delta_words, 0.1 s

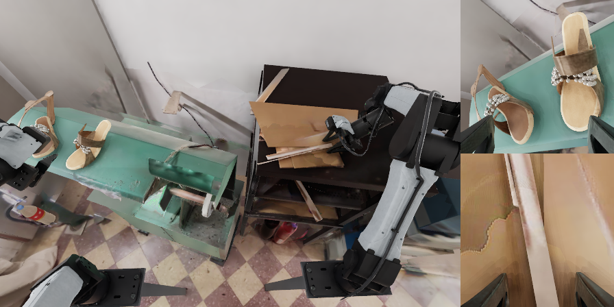R 359 598 437, -60 80 -3, -3 1 100, 48. L -441 408 279, -2 51 86, 73 60 -34, 68. Camera 934, 1 83 55, 100 -2 0

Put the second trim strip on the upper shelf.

R right 2 down 1 tipright 1 close 42 L right 0 open 1
